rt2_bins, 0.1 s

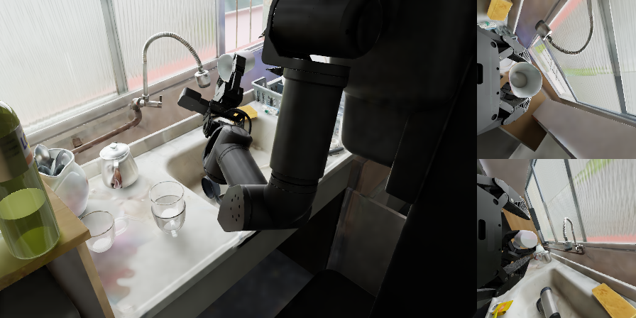R 436 -126 430, 56 80 -22, -35 -1 -94, 94. L 448 -28 435, 60 -69 40, -60 -5 80, 74. Camera -278 683 817, 57 -58 -58, -71 -70 0

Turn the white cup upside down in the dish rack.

0 130 138 127 128 128 128 1 128 128 128 128 128 128 168
